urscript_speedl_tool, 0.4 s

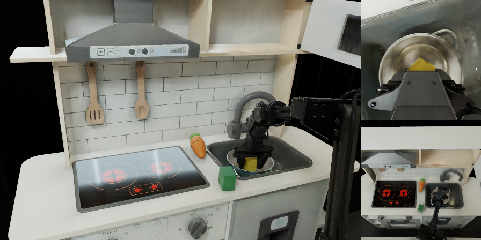R 196 403 677, -2 97 25, 100 -1 9, 39. Camera 446, 1 39 92, 100 -4 0

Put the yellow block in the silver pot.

speedl(in_tool([-0.001, -0.001, 0.008, 0.00, 0.05, 0.00]), a=5)
rq_move(0)
